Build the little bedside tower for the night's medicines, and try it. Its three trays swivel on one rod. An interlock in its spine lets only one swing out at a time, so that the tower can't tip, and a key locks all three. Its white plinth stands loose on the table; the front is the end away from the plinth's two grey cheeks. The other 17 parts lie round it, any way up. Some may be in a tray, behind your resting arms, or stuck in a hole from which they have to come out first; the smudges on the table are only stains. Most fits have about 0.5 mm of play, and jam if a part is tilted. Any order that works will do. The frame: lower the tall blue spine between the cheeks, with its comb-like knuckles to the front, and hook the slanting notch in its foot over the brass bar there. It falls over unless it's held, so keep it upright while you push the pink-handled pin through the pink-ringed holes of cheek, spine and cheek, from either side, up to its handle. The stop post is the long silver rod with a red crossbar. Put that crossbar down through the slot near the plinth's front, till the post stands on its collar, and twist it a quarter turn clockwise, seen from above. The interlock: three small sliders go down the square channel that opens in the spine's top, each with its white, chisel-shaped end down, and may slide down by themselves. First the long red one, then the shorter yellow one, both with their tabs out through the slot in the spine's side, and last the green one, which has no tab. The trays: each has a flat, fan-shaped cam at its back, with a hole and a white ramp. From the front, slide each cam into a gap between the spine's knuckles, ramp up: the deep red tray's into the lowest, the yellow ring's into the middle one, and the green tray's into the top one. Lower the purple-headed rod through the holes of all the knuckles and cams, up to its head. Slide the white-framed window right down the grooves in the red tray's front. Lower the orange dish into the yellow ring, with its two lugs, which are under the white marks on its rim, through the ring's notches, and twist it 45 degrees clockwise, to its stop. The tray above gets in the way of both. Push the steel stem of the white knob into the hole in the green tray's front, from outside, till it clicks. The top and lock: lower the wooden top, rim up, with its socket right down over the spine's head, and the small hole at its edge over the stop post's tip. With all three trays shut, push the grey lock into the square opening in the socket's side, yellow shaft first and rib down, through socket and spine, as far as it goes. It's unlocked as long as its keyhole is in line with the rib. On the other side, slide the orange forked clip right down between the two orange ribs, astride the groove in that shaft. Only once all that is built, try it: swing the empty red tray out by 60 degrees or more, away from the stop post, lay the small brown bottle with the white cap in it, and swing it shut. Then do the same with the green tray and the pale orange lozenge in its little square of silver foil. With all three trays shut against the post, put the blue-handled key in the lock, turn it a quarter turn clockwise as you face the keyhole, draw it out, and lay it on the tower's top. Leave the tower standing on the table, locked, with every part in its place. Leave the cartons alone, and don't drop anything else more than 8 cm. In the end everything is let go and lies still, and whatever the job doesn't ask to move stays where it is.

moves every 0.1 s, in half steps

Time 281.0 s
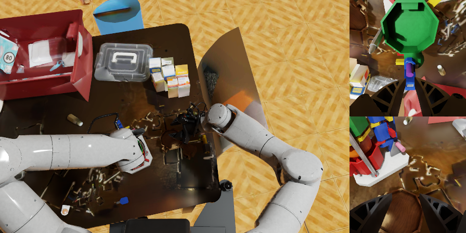C568 R497778348430571512522505597043e586697284 L449744331477586546410499457023e401643281

R665554549489560459500e540460476
R685552530487560457500e541460472
R673542507488550461500e537464473
R616526495491530473500e522478481
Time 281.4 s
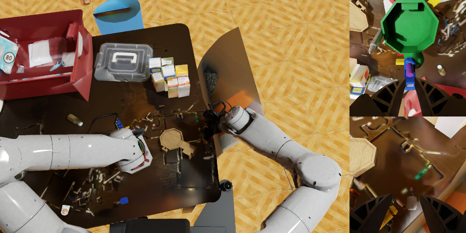C568 R531787353461588527558500581043e593690280 L449744331477586546410499457023e401643281

R547510495495510488500e509492492
R507500498
hold
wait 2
R497510503
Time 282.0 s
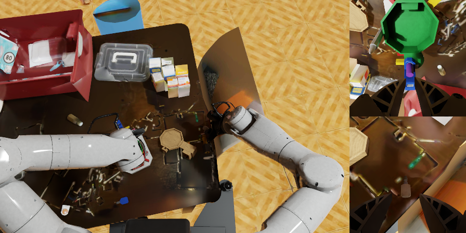C568 R534788353464589527560500580043e593690279 L449744331477586546410499457023e401643281

R491520508500498500500
R490522506
R490522506500496500500
R488526505
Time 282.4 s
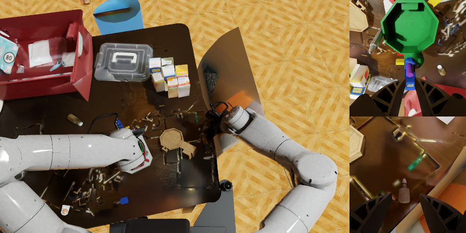C568 R532792354464589527559500581043e591692282 L449744331477586546410499457023e401643281

R489524503
R491522504500496500500
R490524506
R493520504
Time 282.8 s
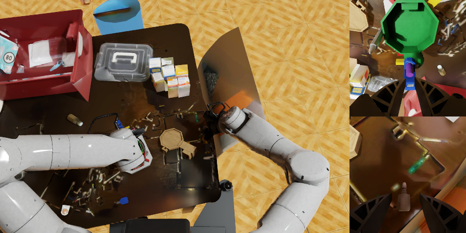C568 R531796356463589526557500582043e588694284 L449744331477586546410499457023e401643281

R494514500
R498506499500498500460
R499504498500498500460
R500504500500500500472
